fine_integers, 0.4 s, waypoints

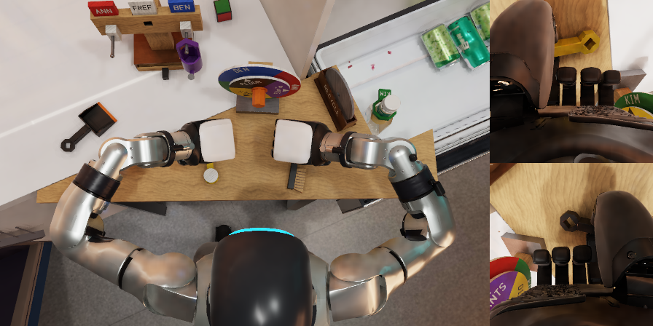R 257 -87 12, -22 3 -97, 16 99 0, 14, tips -62 86 182, -68 118 187, -56 85 122, -74 95 116, -93 101 109. L 259 105 7, -2 2 -100, -13 99 2, 13, tips -24 -79 192, -25 -114 197, -29 -83 134, -49 -87 131, -70 -93 128. Camera 81 27 878, 18 0 -98, -1 -100 0
25720,-8707,1173,-2331,-29045,-250,1403,-6236,8591,18211,-6812,11791,18707,-5585,8520,12192,-7416,9460,11647,-9262,10135,10863,25906,10458,707,1985,-31197,-299,1348,-2400,-7868,19236,-2525,-11370,19694,-2914,-8316,13427,-4909,-8750,13067,-6999,-9299,12828

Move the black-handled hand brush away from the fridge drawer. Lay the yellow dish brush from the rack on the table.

25608,-8742,1575,-2330,-28968,-206,3608,-6402,7835,18535,-6943,12493,19072,-5584,8521,12190,-7415,9461,11647,-9262,10135,10862,25821,10402,1361,1956,-31205,-236,3673,-2450,-7205,19521,-2583,-11953,20028,-2914,-8317,13425,-4909,-8750,13066,-6999,-9299,12827
